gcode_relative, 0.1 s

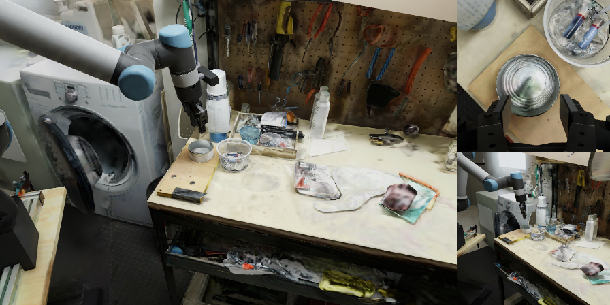R 623 27 150, 17 4 -98, 19 -98 -1, 42. Camera 391 -807 668, 30 75 -59, 93 -37 0

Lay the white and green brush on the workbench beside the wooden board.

G91 G1 X-7.0 Y14.0 Z23.5 A1.2 B-5.1 C0.7 S42.0
